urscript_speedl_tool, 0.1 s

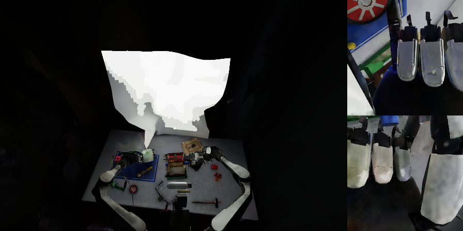R 115 1136 520, -54 43 72, -1 -86 50, 18, tips 44 94 68, 46 49 74, 26 76 6, 41 75 -7, 54 72 -21. L -212 1190 540, 6 99 -15, 92 0 39, 55, tips 43 -111 70, 44 -30 74, 25 -71 7, 30 -78 -18, 50 -69 -22. Camera 1209, 0 77 64, 100 -1 0

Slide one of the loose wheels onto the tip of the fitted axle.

speedl(in_tool([0.000, 0.000, 0.000, 0.00, 0.00, 0.00]), a=5) # right
rq_move(255) # right
set_thumb([0.000, 0.000, 0.000]) # right
set_index([0.000, 0.000, 0.000]) # right
set_middle([0.000, 0.000, 0.000]) # right
set_ring([0.000, 0.000, 0.000]) # right
set_little([0.000, 0.000, 0.000]) # right
speedl(in_tool([0.012, -0.004, -0.050, -0.03, 0.04, 0.02]), a=5) # left
rq_move(225) # left
set_thumb([0.000, 0.000, 0.000]) # left
set_index([0.000, 0.000, 0.000]) # left
set_middle([0.000, 0.000, 0.000]) # left
set_ring([0.000, 0.000, 0.000]) # left
set_little([0.000, 0.000, 0.000]) # left
